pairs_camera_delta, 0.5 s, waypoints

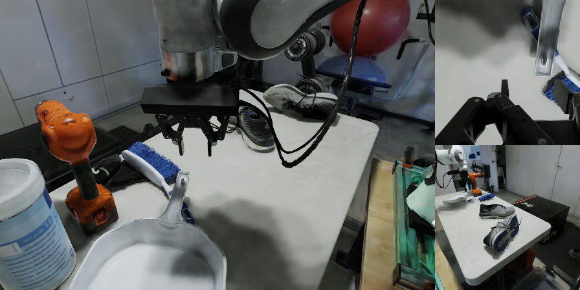R -46 11 545, 1 80 61, -100 -3 6, 56. Camera 451, 3 -84 -54

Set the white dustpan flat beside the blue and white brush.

position x=-34 y=+27 z=-15 rotation rx=-4.3 ry=+2.2 rz=+4.5
